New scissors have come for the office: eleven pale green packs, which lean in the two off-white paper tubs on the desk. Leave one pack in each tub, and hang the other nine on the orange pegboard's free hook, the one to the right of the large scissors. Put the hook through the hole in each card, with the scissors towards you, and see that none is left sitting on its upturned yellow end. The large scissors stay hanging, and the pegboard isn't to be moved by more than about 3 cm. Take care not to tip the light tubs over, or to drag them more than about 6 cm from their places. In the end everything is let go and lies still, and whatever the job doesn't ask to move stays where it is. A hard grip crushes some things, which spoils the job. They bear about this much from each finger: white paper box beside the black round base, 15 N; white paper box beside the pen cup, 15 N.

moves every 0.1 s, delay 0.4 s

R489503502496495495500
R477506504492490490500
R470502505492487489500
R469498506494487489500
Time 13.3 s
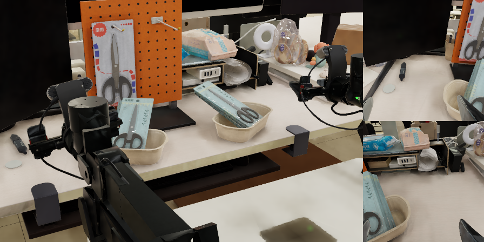C525 R576601525449513585586510550090 L444597453452507587587491549090

R469499506493487489500
R468501506492487488500
R465502506492487489500
R463506505492487489500
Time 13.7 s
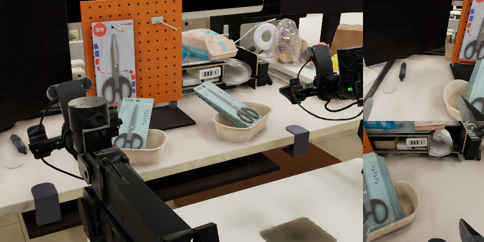C525 R568605526443530576581506559090 L444597453452507587587491549090

R473504503495491492500
R473504503495492493500
R470505504494492492500
R469505504494492492500
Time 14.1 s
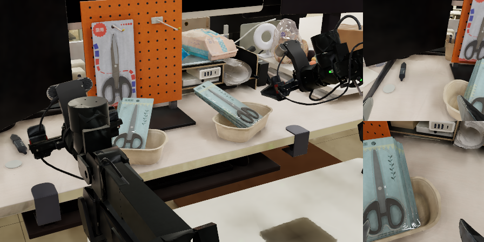C525 R555607528438548562571501571090 L444597453452507587587491549090

R481502502497495495500
R485502502497496496500
R484502502497496496500
R484502502497496496500
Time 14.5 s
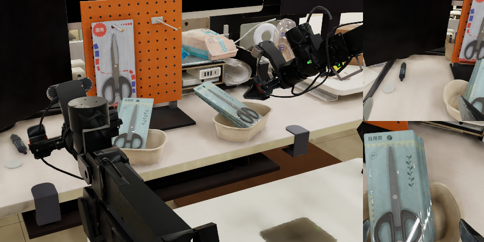C525 R544609529437559550562500578090 L444597453452507587587491549090

R487502501498496496500
R489501501498497497500
R491501500498497498500
R492500500499498498500
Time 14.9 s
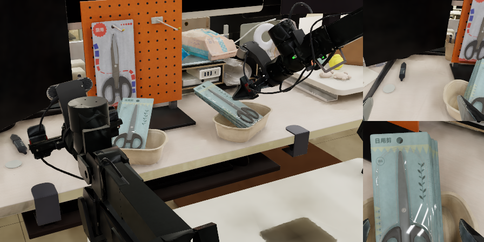C525 R538611530438564545559500581090 L444597453452507587587491549090

R492501500499498498500
R492500501499498498500
R494500502
R497499501
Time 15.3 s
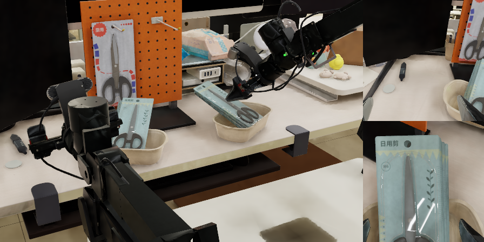C525 R533612530439568540555500583090 L444597453452507587587491549090

hold
hold
hold
R499498500
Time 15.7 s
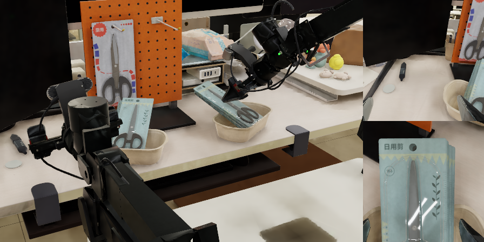C525 R531612531440570538554500584090 L444597453452507587587491549090

hold
hold
hold
hold
R498504501
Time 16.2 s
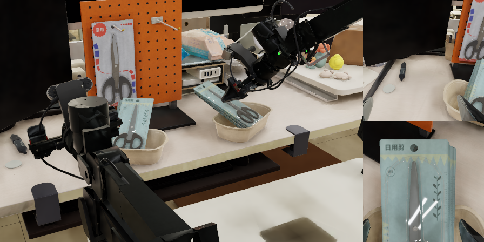C525 R531612530440570538553500585090 L444597453452507587587491549090

R497507502
R496508502
R496508502500499501500
R498507501
R498506501
R497507501
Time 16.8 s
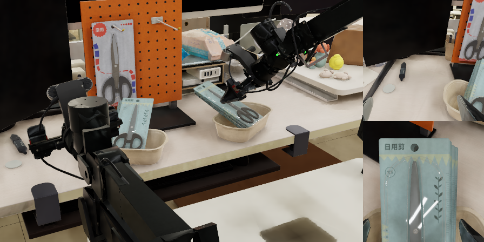C525 R530613531440570537553500585090 L444597453452507587587491549090

R498506501
R499504500
R499502500
R499502500
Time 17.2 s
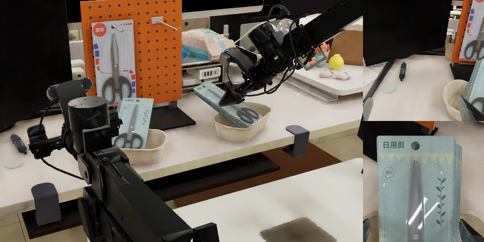C525 R529615531439570537552500585090 L444597453452507587587491549090

R500502500
hold
hold
hold
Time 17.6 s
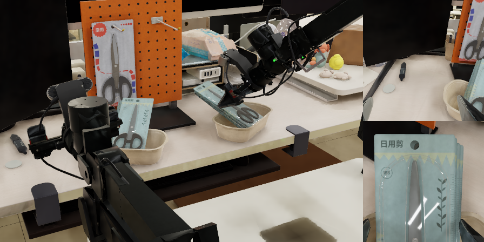C525 R528617531439570537552500585090 L444597453452507587587491549090

hold
R500500500500500500479
R500501500500500500479
R500500500500500500488
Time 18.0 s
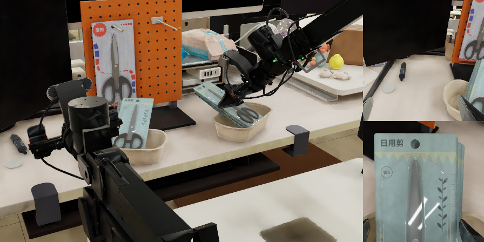C525 R528617531439570537552500585090 L444597453452507587587491549090

R500500500500500500490
R500500500500500500490
R500500500500500500490
R498487498504503503490
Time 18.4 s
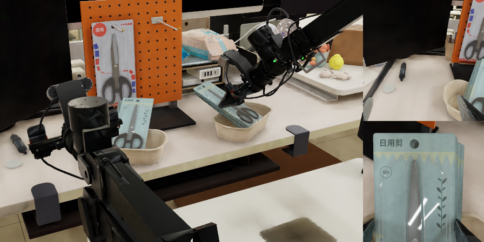C525 R528617531439570537552501585080 L444597453452507587587491549090

R495474497508506506490
R490468491511510509490
R487470488512512511490
R485477482512512511490
R483478480513513512490
R482479480514514513490
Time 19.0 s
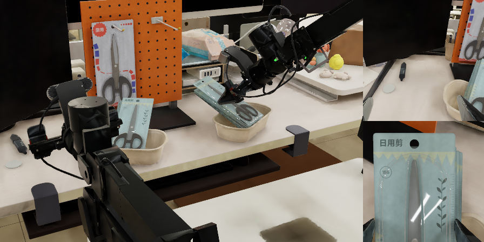C525 R527612530437565543555498584080 L444597453452507587587491549090

R483479481514515514490
R484482483514515514490
R485483483513514514490
R486483483513514514490
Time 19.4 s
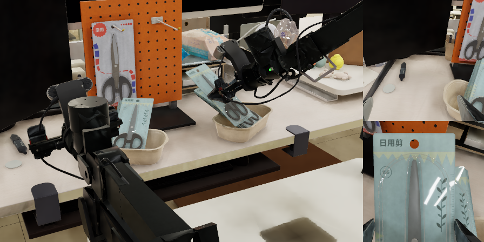C525 R521606520436550558564493576080 L444597453452507587587491549090

R486482483514515514490
R486478485514515515490
R485473488514514515490
R485465492513514515490
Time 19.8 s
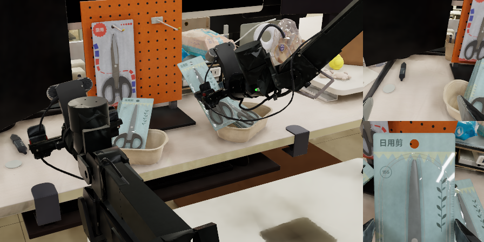C525 R514602512439530573575492566080 L444597453452507587587491549090

R485461494513513514490
R492472498508509509490
R500486500503505504490
R502495501
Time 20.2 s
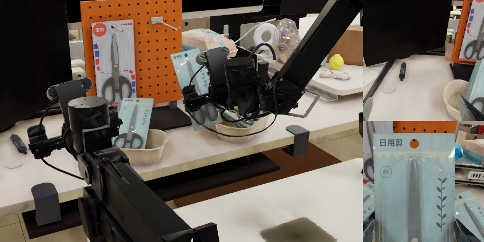C525 R507596505448508585585494553080 L444597453452507587587491549090

R501498500
R500498500
R500498500
hold
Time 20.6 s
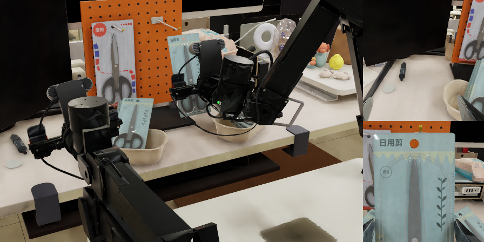C525 R504588504456495590590499544080 L444597453452507587587491549090

hold
hold
R499491508
R498482517500499500490
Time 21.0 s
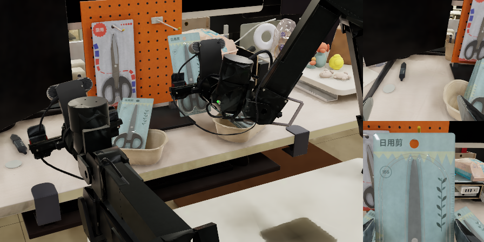C525 R504588504457495590590499543080 L444597453452507587587491549090

R498485514
R498494505
R498501499
hold
hold
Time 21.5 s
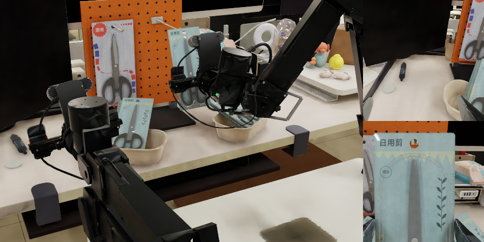C525 R504584508457495590590499543080 L444597453452507587587491549090

hold
hold
R497500505
R494501509
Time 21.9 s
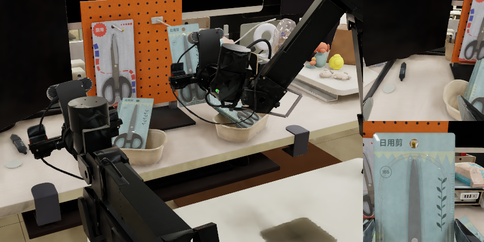C525 R503584508456495590590499544080 L444597453452507587587491549090

R493502511
R494504510
R495505509
R495505508
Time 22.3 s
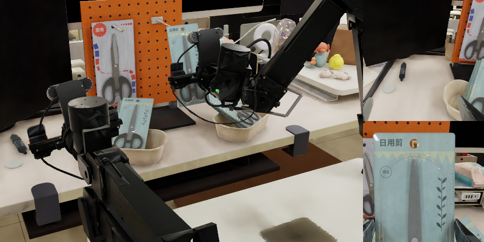C525 R503583509456495590590499544080 L444597453452507587587491549090

R495506509
R494505510
R490504520503500502490
R486503528506500503490
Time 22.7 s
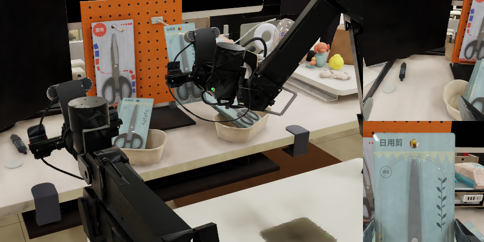C525 R501584513456495590590499544080 L444597453452507587587491549090

R486502530508500503490
R488501526507500502490
R490500520506500502490
R494500512503500501490
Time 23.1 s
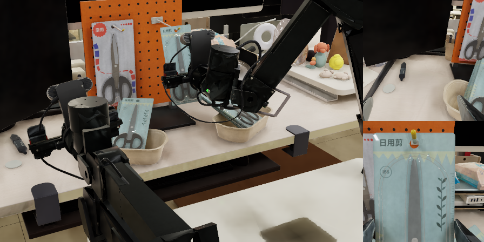C525 R498586518456493589590500544080 L444597453452507587587491549090

R495500509503500501490
R495500510503500501490
R495501509503499501490
R497500509
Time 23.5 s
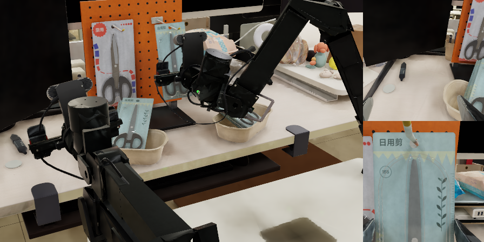C525 R494587527456485589590499544080 L444597453452507587587491549090

R496500508502500501490
R495500508503500501490
R496501508
R497500506
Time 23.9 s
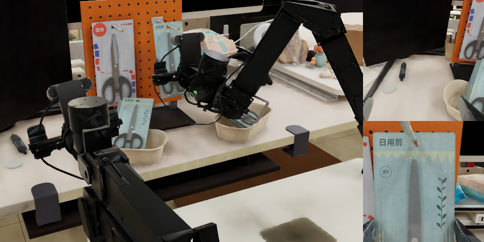C525 R492587530456482588590499545080 L444597453452507587587491549090

R498500504
R499500502
hold
hold
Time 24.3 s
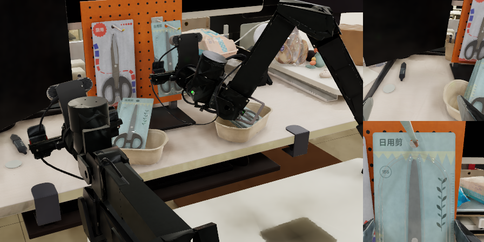C525 R491587533456480588589499545080 L444597453452507587587491549090

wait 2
R500501499501500500514
R500500499501500500511
R506502491499499499508
R511504484497498497500
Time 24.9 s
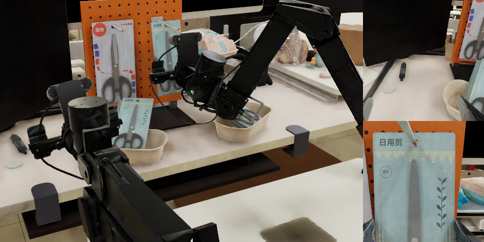C525 R490587534456480588589499545080 L444597453452507587587491549090

R515506485493496495500
R517508491490494493500
R518514496487493490500
R518518498485491488500
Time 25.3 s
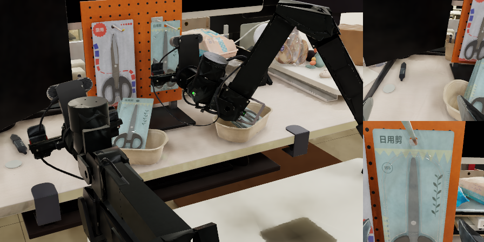C525 R492588532455480587589498546089 L444597453452507587587491549090

R518520498485490488500
R518521498484490487500
R519521497484491487500
R520521497484491487500
